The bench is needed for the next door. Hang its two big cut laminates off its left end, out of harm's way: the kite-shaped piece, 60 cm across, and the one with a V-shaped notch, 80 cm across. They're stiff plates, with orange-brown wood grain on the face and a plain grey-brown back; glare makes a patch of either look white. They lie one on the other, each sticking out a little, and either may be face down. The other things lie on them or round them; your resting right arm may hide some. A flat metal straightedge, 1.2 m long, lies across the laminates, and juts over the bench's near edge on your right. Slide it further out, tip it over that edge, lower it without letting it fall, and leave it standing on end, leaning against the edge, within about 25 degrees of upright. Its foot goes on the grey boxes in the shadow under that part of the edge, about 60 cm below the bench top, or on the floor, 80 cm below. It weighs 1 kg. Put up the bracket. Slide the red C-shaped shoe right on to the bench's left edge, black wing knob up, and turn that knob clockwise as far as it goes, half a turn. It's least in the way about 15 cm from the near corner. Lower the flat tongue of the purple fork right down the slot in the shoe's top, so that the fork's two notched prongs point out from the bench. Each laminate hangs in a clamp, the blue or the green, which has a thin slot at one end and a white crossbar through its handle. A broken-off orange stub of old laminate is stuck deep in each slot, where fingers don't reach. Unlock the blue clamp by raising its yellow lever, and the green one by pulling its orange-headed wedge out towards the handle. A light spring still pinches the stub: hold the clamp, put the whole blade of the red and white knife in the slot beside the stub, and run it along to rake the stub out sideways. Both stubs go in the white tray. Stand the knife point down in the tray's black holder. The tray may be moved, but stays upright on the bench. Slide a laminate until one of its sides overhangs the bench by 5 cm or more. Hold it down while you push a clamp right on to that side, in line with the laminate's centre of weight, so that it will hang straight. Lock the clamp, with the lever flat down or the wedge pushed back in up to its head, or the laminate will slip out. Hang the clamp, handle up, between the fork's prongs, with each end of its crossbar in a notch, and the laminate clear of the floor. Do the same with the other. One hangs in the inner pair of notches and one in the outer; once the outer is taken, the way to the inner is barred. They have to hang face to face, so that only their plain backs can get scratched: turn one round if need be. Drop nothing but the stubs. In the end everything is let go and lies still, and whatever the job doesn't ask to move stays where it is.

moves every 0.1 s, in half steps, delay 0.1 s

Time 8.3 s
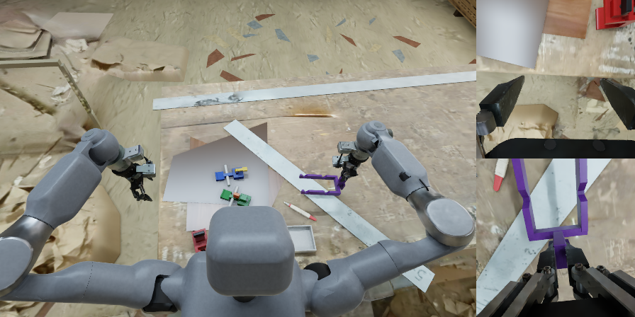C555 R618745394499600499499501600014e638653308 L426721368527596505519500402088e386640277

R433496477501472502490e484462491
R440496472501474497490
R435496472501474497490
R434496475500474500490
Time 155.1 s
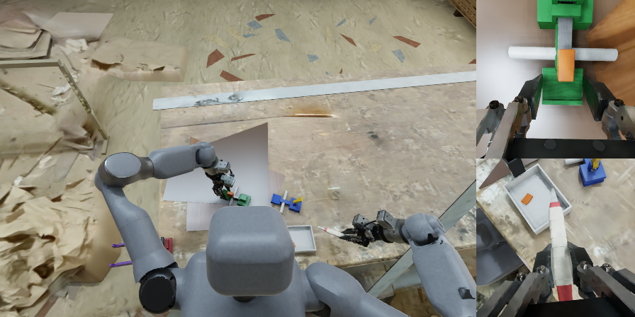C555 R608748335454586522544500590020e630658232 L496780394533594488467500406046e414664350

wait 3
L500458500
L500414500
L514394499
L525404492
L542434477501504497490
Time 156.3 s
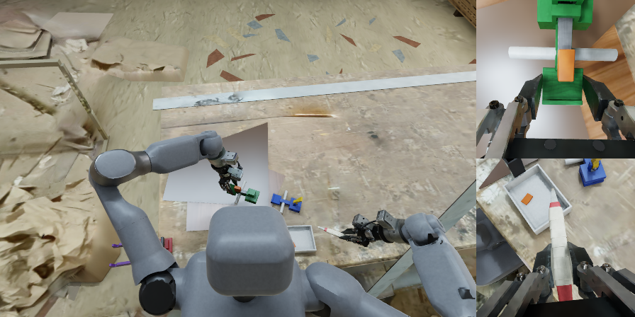C555 R608748335454586522544500590020e630658232 L506758389534593488467500406046e416654347

L568494460499506496490
L564496460499504496490
L567496458499504496490
L565496459499506496490e537488513
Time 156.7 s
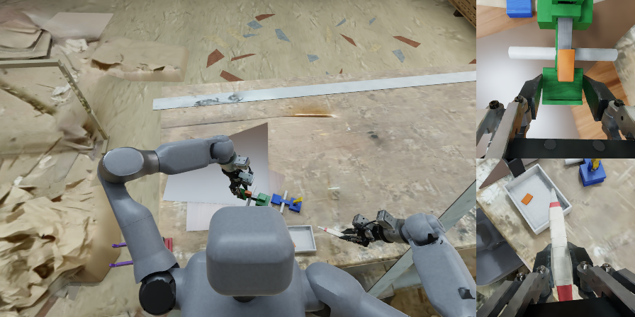C555 R608748335454586522544500590020e630658232 L519758382536592486464500407046e422654350

L565496459499506496490e539486512
L562496462499504496490
L562496462
L564496461499504496490
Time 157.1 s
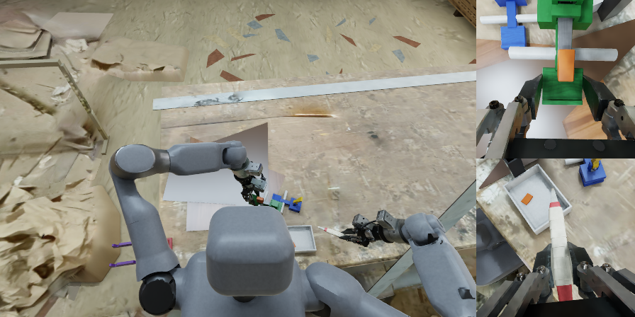C555 R608748335454586522544500590020e630658232 L532758375537592484462499407046e429653353

L565494459499506496490
L564496460499506496490
L566496461499504496490e547492509
L566496461499504496490e549492509
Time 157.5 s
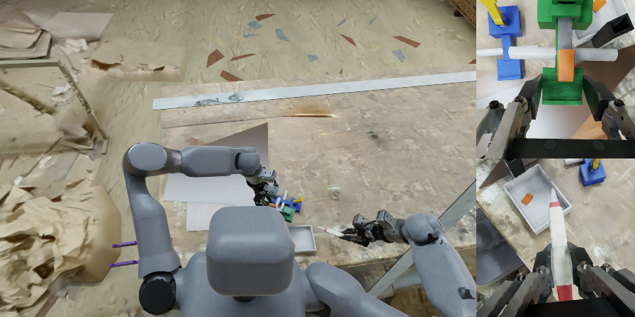C555 R608748335454586522544500590020e630658232 L545757367539590482460499408046e438654356

L560494467
L552506475500502496490
L545516478
L533518480
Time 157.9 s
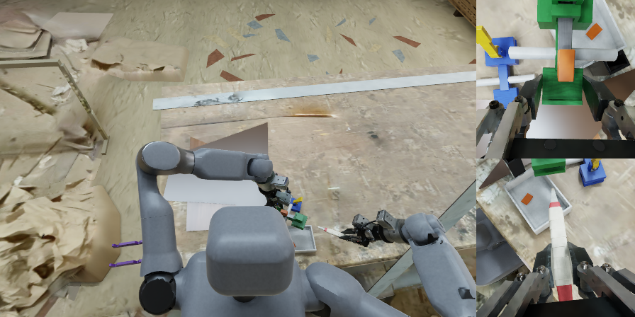C555 R608748335454586522544500590020e630658232 L555760361540590482458500409046e445654358

L519518488
L507520497
L502520499
L502518499
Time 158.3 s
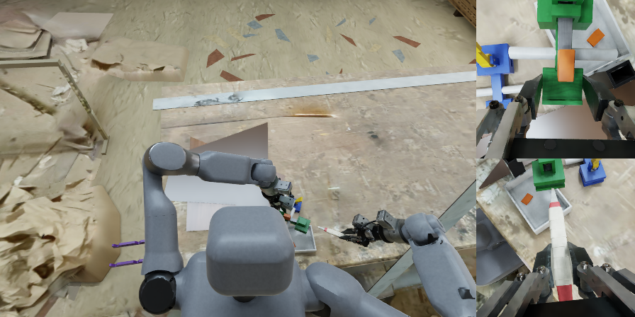C555 R608748335454586522544500590020e630658232 L558764360540590482458500409046e448657359

L504514500
L503514501
L503512501
L502514499
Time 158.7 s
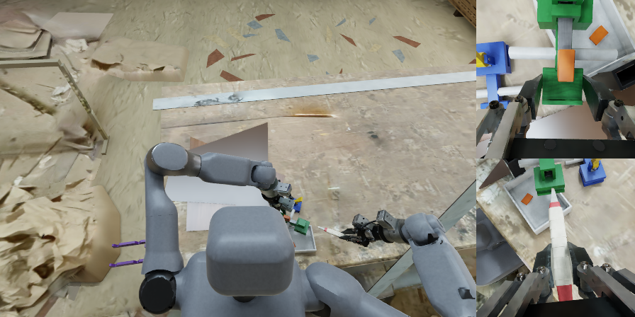C555 R608748335454586522544500590020e630658232 L558767360540590482458500409046e449659360

L502508499
hold
hold
hold
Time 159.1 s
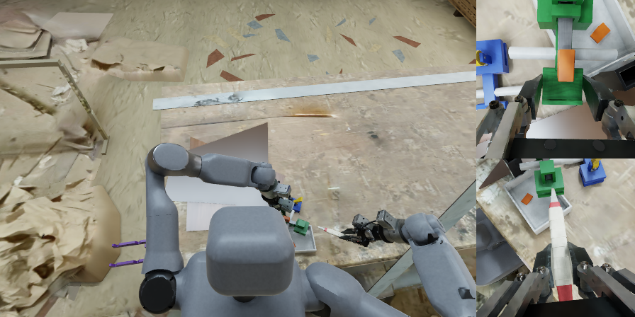C555 R608748335454586522544500590020e631658233 L558768360540590481458500409046e449660360

hold
R497520510
R494538517500498500490
R493528509
R493524509
R494528513
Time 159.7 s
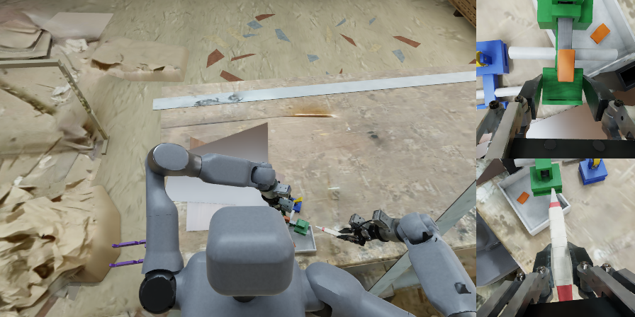C555 R607753338454586522543500590020e633660236 L558768360540590481458500409046e449660360

R493530509
R495518504
R498516505
R499516507
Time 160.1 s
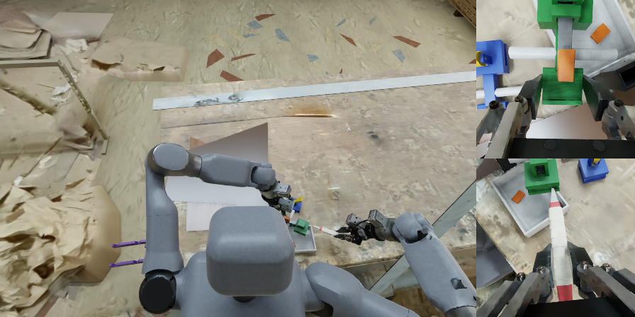C555 R606758340454586522543500590020e635661238 L558768360540590481458500409046e449660360

R496518506500498500490
R496516506
R496516506
R498514505
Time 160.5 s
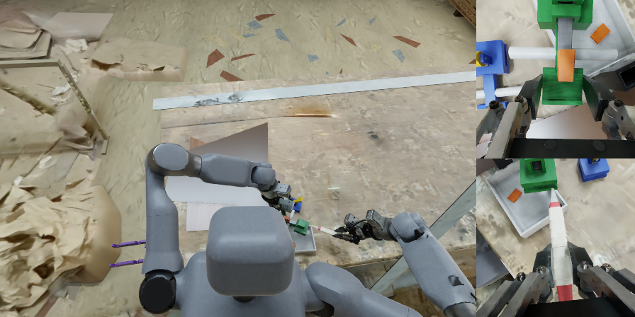C555 R606760341454586522542500591020e637662240 L558768360540590481458500409046e449660360

R497512503
R499506503
hold
hold
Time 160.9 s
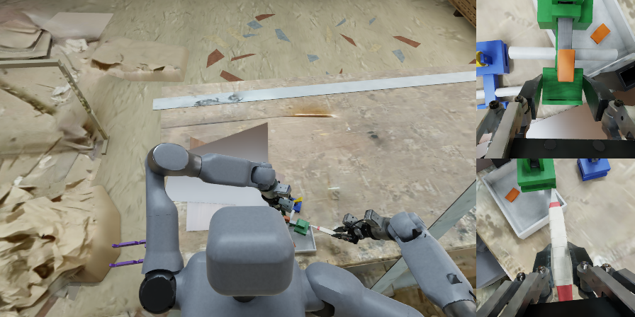C555 R605762342454586522542500591020e638662241 L558768360540590481458500409046e449660360

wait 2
R494504502
R491506504
R484504504
R483504505
R480502508
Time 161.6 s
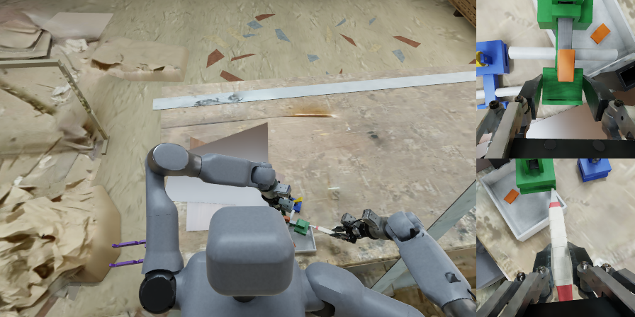C555 R603763343454586522542500591020e638663242 L558768360540590481458500409046e449660360

R480502508
R480500508
R483500507
R483500507
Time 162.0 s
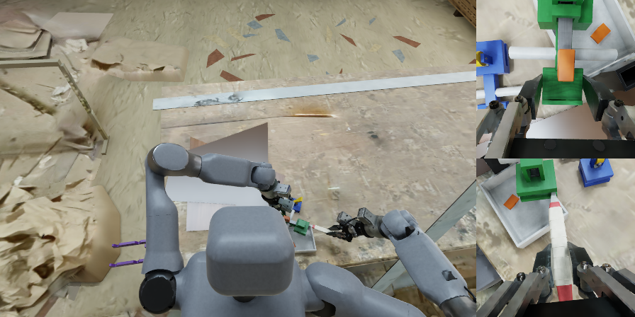C555 R600763344454586522542500591020e639664244 L558768360540590482458500409046e449660360

R483502507
R483502507
R490500502
R494500500
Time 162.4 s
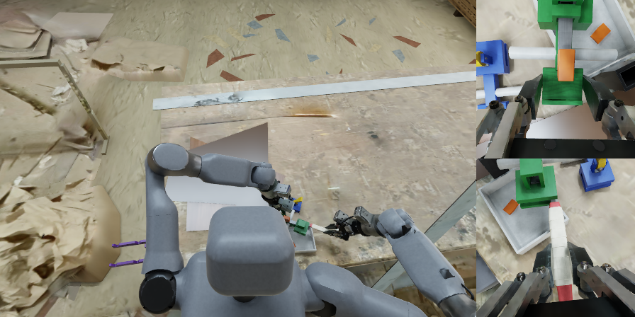C555 R598763345454586522542500591020e640664245 L558768360540590482458500409046e449660360

hold
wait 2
R492498490
R487498479
R484500470
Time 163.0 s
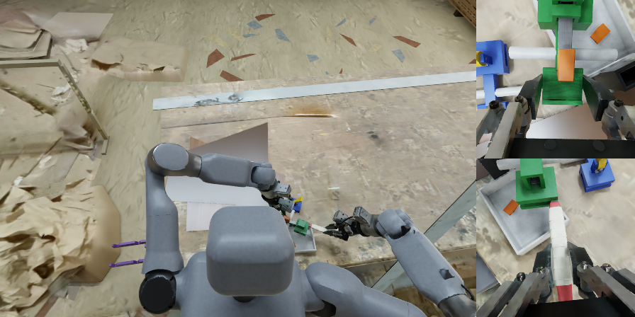C555 R598763344455586523543499590020e639663243 L558768359540590481458500409046e449660360

R480500467 L500500504
R478500466 L500500506
R480500467 L500500506
R480500467 L500500504
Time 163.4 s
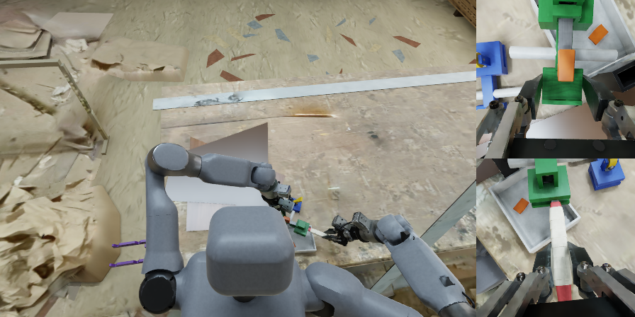C555 R595763339454586523543499590020e636661239 L558768359540590481458500409046e449660360

R480500467
R486498471
R490498474 L499502496
R510496472 L499502496
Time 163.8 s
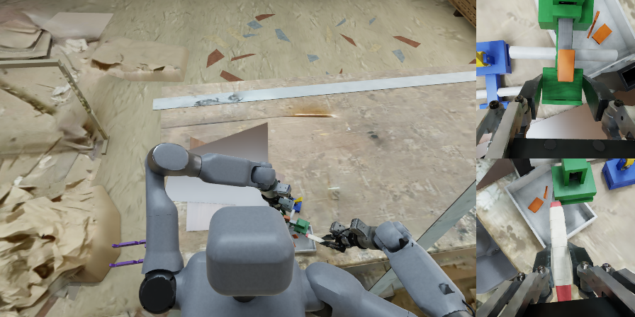C555 R592763333453586522542500591020e632658235 L558768360540590482458501409046e449660360

R533494470 L499502496
R554474489 L498502494
R563454512 L498502494
R566430541 L498502494
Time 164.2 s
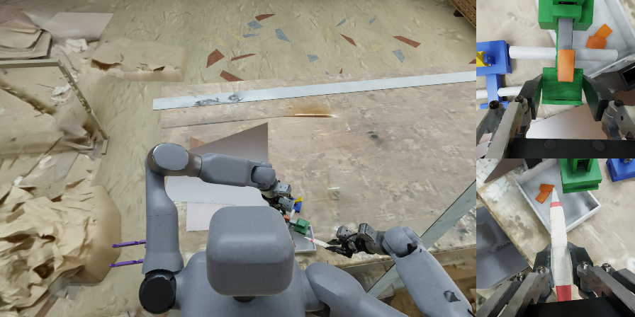C555 R599759330453586520542501591020e629656232 L558768360540590482458501409046e449660360

R567418555504504499490e511494522 L498502494
R542448541e507492519 L498502494
R520484513 L499502496
R502500499 L499500496
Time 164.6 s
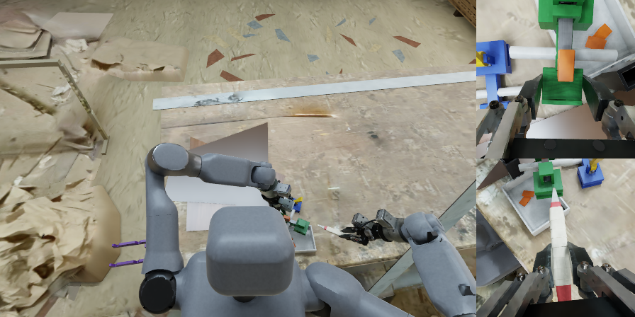C555 R607748337454586523543499590020e630656234 L558768360540590482458500409046e448659360

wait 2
R501462504501498497490 L492462501
R500422506502498495490 L484424502
R506438519510494487490 L465436516501496497490
R506474526514488481490e491484499 L443474518500494500490
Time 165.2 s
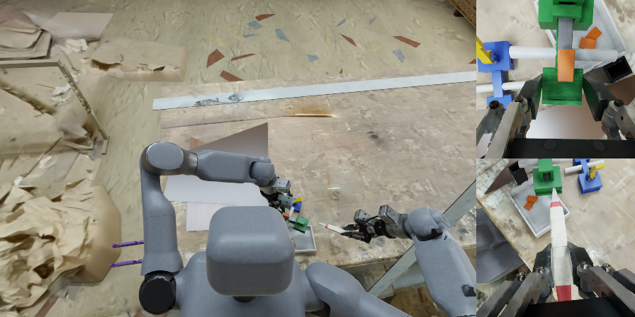C555 R608739338457587524541496591020e629655233 L554758361541589482459501409046e443655357

R496492523512486482490e495484504 L427496516499494503490
R497496520510486483490 L429496517500494500490
R497498520512486482490 L429498517500492500490e450474471
R496498523512486482490 L429500515501492502490e455472468
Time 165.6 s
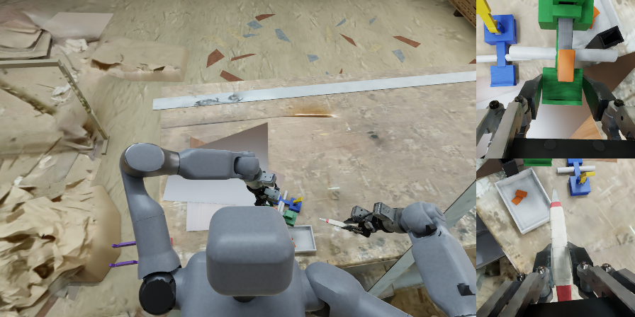C555 R608738343466590528531483594020e628653233 L540757365541589483464500407046e432652353

R493496516509490490490 L453500512
R494496517509490490490 L453500512501496502490
R500496522511488485490 L441498513498494501490
R494496524512486482490 L428498520498492501490
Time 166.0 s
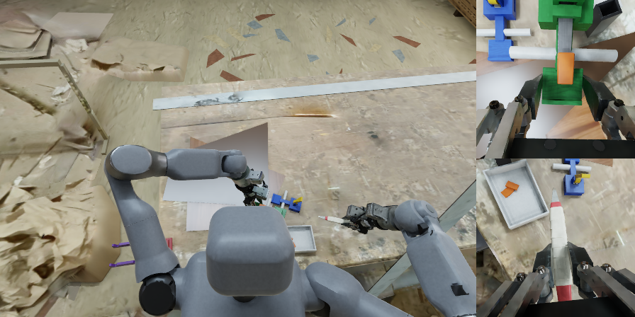C555 R608738347472591531522474594020e629654233 L528757368541590486468500405046e425648348

R495496515509490490490 L453500512e478482477
R493498514509490490490 L455500511501496502490e480480476
R500498522511488485490 L439498515501494502490
R494496522512486482490 L426498521500492500490
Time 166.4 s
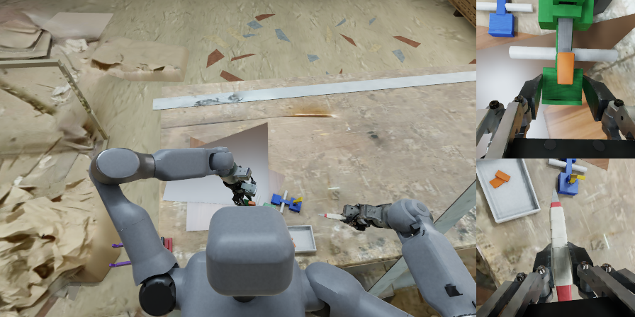C555 R608738350479591536512466593020e629654233 L517756372541590487471499404046e417647343

R495496515509492490490 L454500514
R493496514509490490490 L455500511501494502490
R497496520511488485490 L441498515501494502490
R492496523513486484490 L428498520500492500490
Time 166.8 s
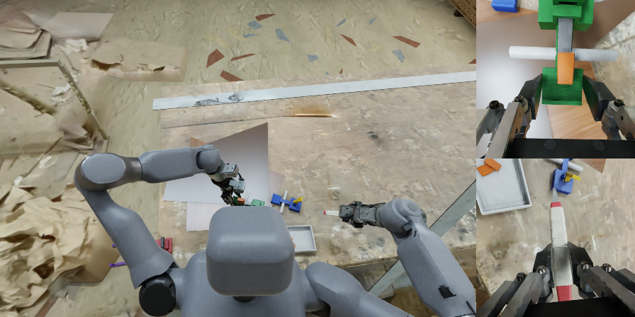C555 R607737354485590541501458591020e630655234 L505756375541591489475499403046e410647338

R493498516509490490490 L454498514
R491496514509490490490 L454498514501494502490
R493494520512488487490 L441496519501494502490
R487494520514484486490 L430498524500492500490
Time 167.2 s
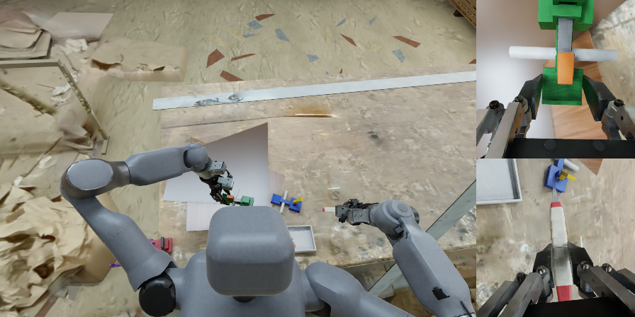C555 R606736358490588547490452587020e630656234 L494756377541591490479499402046e403648332

R490496513510490492490 L454498518500494500490
R487496511509490494490 L454496518501494502490
R488494518512486491490 L441496519501492502490
R484494519515484488490 L427498527500490500490
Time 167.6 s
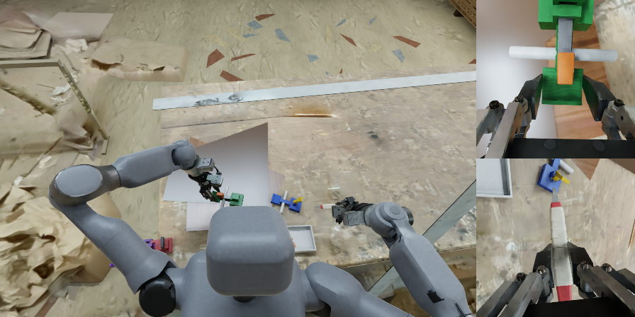C555 R604735362491584553479446582020e630656234 L483755381541591492483499401046e398649327

R487496511510490492490 L451498517
R484496509509490494490 L452496519503494501490
R483492516512486493490 L441496519501494502490
R478492515514484492490 L428496524500490500490
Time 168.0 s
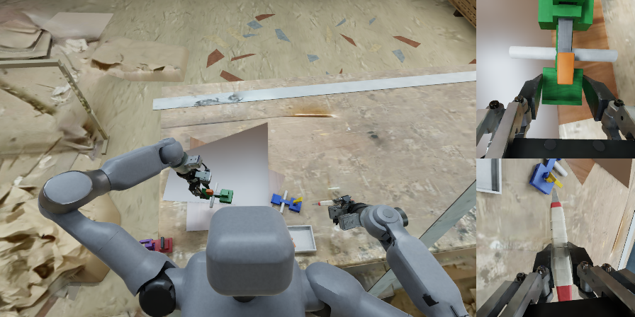C555 R602734365491580559469441575020e630657233 L472755384541591493487499401046e393650322

R484496509511490496490e493498492 L452498519500492500490
R483494507509488496490 L452498519501494502490
R480492510512484493490 L439496520501494502490
R475490514515484494490 L425496528502490499490
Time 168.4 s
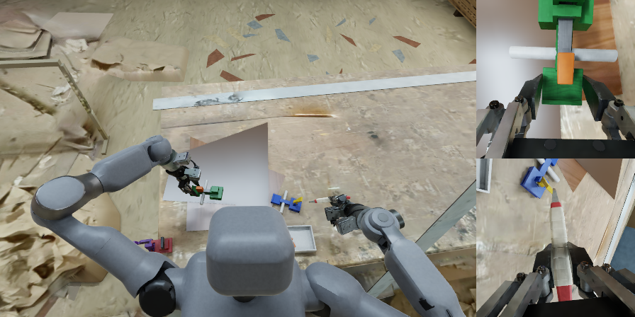C555 R598732368489575565459437565020e630658232 L460755387540591495491499400046e390652318

R481496507510490498490 L452496519502494499490
R481494507510488498490 L452498519501494502490e496498489
R477490511514484497490 L439496520501494502490
R471488514516482496490 L424496526501490502490
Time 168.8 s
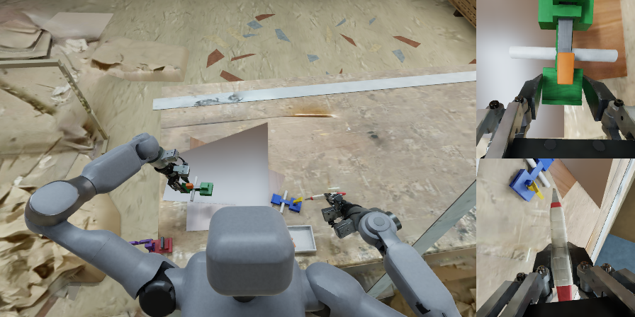C555 R593731370483569570451432555020e630660231 L449754390540592497495499400046e387653315

R481494507510488498490 L449496518500492500490
R479494506510488498490 L452496519500494500490
R475490512514484497490 L439496520501494502490
R468490513514482497490 L424500526501490502490
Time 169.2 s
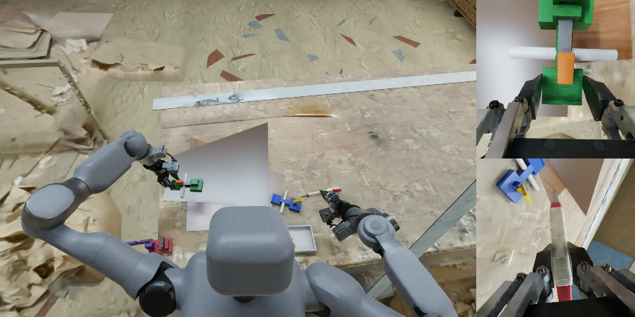C555 R589729373477563575444429542020e630661230 L438754394540592499500499400046e385654313

R480494508510490498490 L451498517500494500490
R479492506510488498490 L449498518503494501490
R473488508514484497490 L436498519501492502490
R470488510516482498490 L423498522501490502490
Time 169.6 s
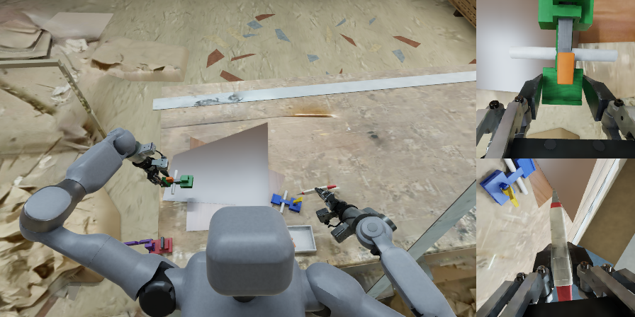C555 R584726375471556577438427530020e631663231 L426754397539592501504499400046e384656312

R481494506511488500490 L449498518500494500490
R480496504508488499490 L448498516500494500490e507492506
R477490507514484497490 L439498520500492500490e508492510
R473486507514482499490 L422496525501490504490
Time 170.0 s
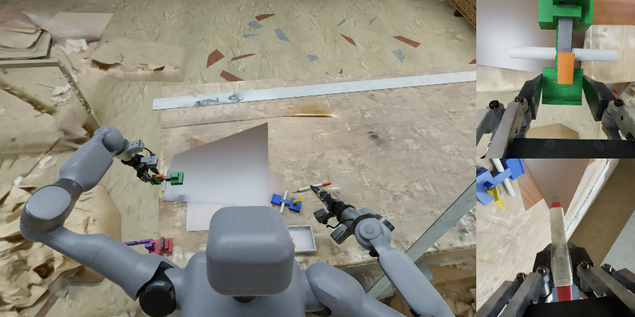C555 R578724376463549579434426516020e633665232 L415753400539592502508499400046e384657313

R484494502509490501490e502498506 L446498517501494502490
R484492502511490500490e502496506 L448498516501494502490
R478492500514486497490 L439498520500492500490
R475490501514482499490 L426496525501490502490
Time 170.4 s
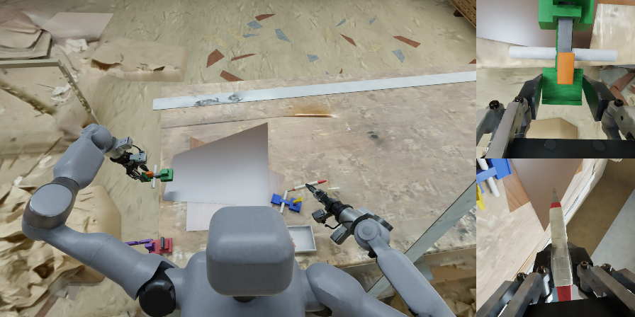C555 R574722376456543579432426502020e634665233 L404753403539592504512499401046e385657315

R484492502509488501490 L449496518501494502490e512494519
R486492501509490501490 L452494519503494501490e515494522
R478488498514484499490 L435496521501492502490
R475488497517482500490 L420498521499490503490
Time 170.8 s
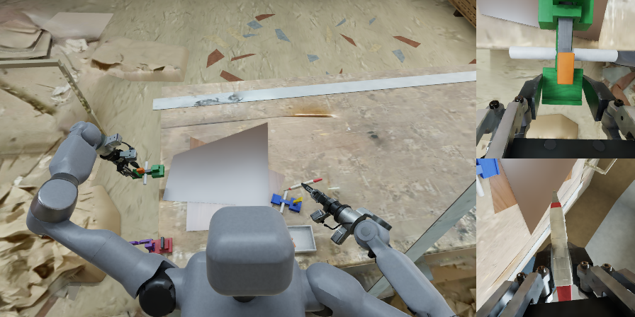C555 R569720376447536577433427488020e635667234 L392753406538592506517500401046e386658318

R487492499511490500490 L446498517501494502490
R479488496513486501490 L479496513
R464478491522476500490 L499496507
R461480488524472501490 L501496504e510488509
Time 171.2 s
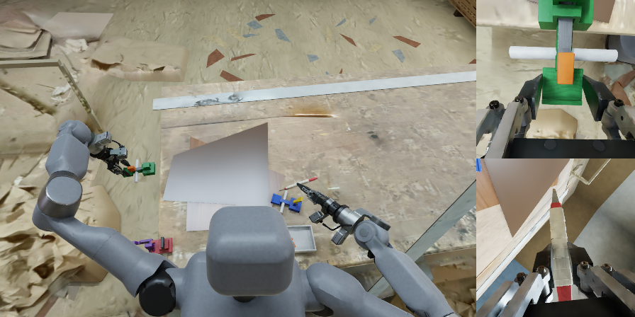C555 R563717375437527573435430470020e637669237 L386753408537593507519500402046e387659321

R462480485524472501490 L501496504e512486508
R464482484524474501490 L496498501
R464480484526474500490
R465484484525472499490 L500496504
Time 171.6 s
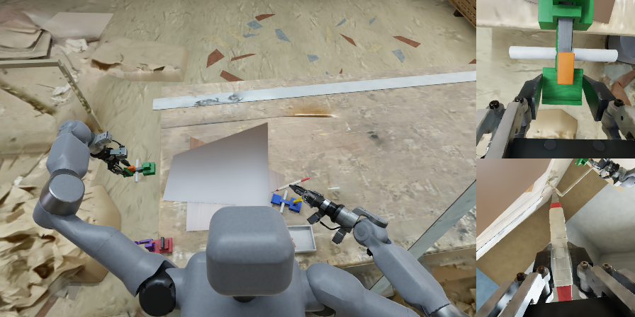C555 R554712371423514562444438444020e641672242 L386753408537593507519500402046e388658322

R469486482523472497490e520508539 L501498504
R486492491513484499490e510500526 L501498504
R489498489511486496490 Le510488509
R485496484515484494490 Le512488508
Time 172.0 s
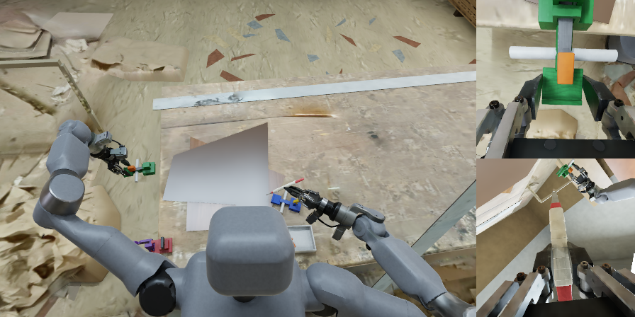C555 R549711367414509551453447429020e644674249 L386753408538592507519500402046e389658322

R486494486516484496490 L496498501
R493496492510490498490
R496498495507494497490 L499498503
R494498490509492496490 L499498503
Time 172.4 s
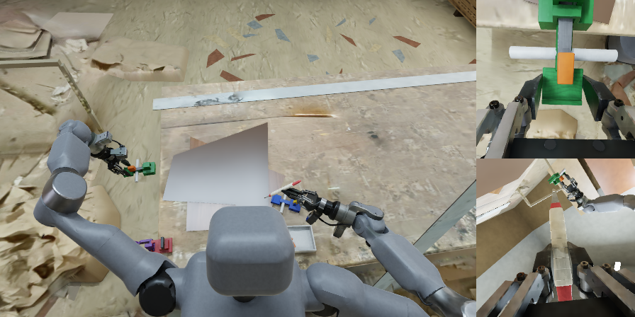C555 R547710365410507544458454422020e645675251 L386753408537593507519500402046e390657323

R491496488511490496490 L499496503
R494498490511490496490 L499496503e509490507
R494498490511490496490 L499498503e512488508
R496498495506494498490 L496498501
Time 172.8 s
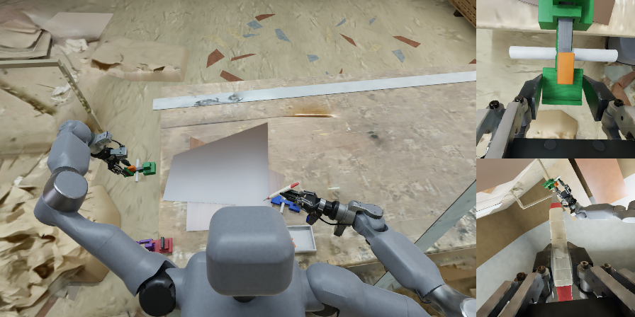C555 R545710362408507537463461416020e646676253 L386753408538592507519500402046e390656323

hold
L500496504
L501498504
L501498504
L500498504
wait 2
L501496502
L501496502
hold
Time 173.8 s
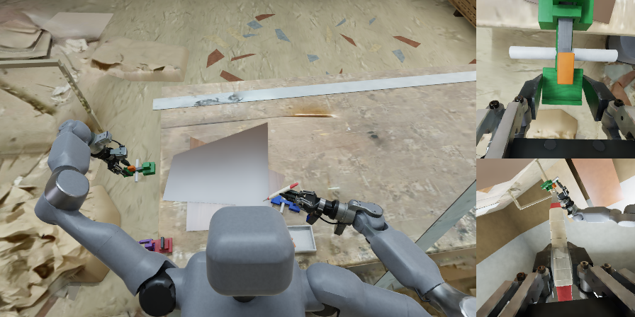C555 R545710362407507537464462415020e646677254 L386752408537593507519500402046e391655324

hold
R494502485510488494490
R487504468522476489490
R490506470525476486490
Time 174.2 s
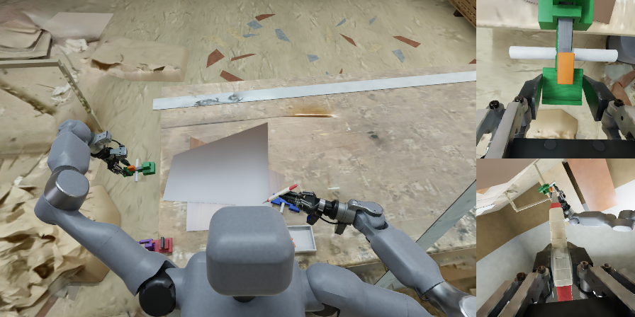C555 R544710358405508529470470410020e647678255 L386752408537593507519500402046e391655324

R493510471521478483490
R497512471518478480490
R500516472517478478490
R503520475516480474490 Le510492509
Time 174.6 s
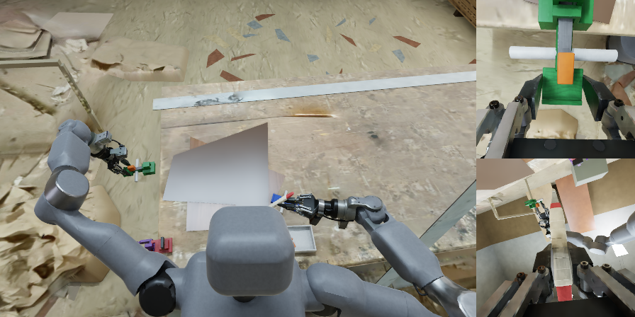C555 R543714352403519514483486403020e648680258 L386752408537593507519500402046e392655324

R506522476512482471490 Le513490510
R510524477512484470490 L496502500
R513528478511484468490 L497502499
R513532478510484466490
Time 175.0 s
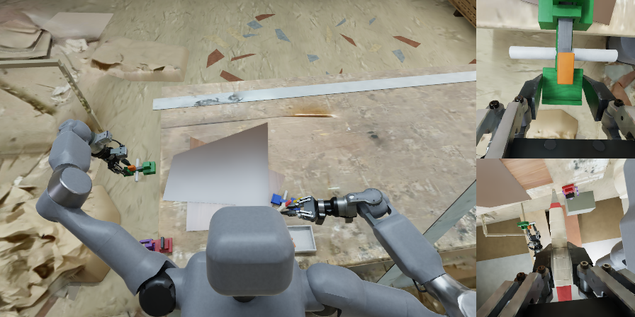C555 R545720347409540504493496400020e648681260 L386752409537592507519500402046e393654325

R513532478508484467490
R513532478509486468490
R512530480508488471490e502494510
R506520487503492481490
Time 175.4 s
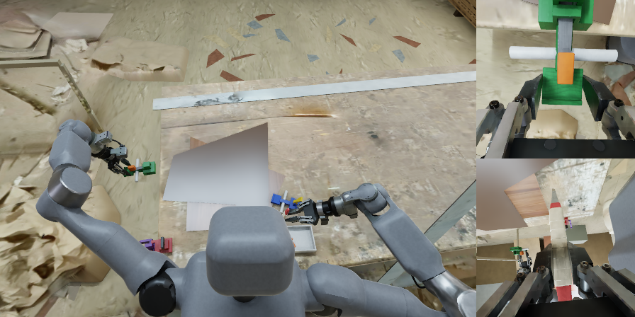C555 R548727342420560499503502400020e649682262 L386752409537593507519500402046e393654325

R501520493501496493490
R500524496 Le509492507
R500524496 Le510492509
R501522497 L496500500
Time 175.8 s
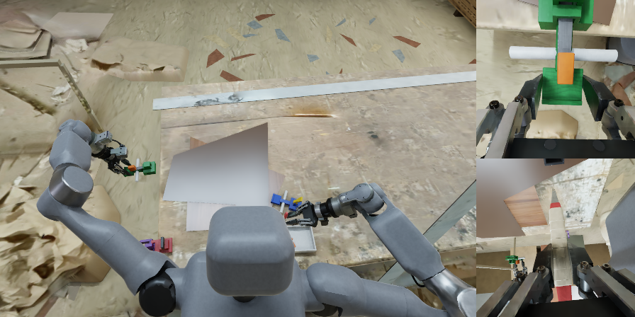C555 R549731342422563498505503400020e649681263 L386752409537593507519500402046e394653326

R499520498
R499518498499500498490
R501518497
R499516498
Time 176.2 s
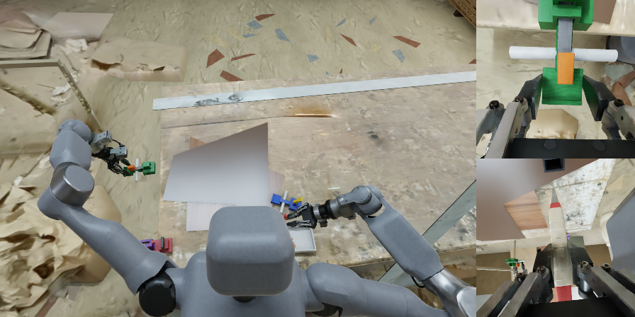C555 R549734342423563498504502400020e649681263 L386752409537593507519500402046e394653326

R499510498
R499506498
hold
hold
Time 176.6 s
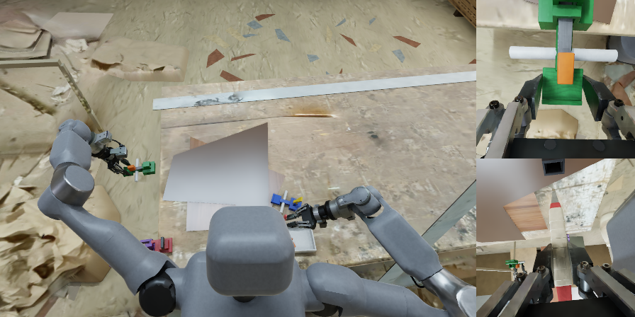C555 R549735341423563498505502400020e649680263 L386752409537593507519500402046e394653326

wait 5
R503520497
R509540494
R508546493
R505542496
